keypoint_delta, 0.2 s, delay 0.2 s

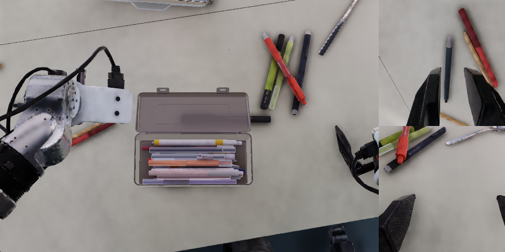R 282 809 177, -26 44 86, 92 -15 36, 82. L -166 765 189, 1 98 18, -5 18 -98, 23. Camera 844, 0 98 21, 100 0 0

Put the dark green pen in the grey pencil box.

R500500500496500498504499502 L448522521501501491504502500
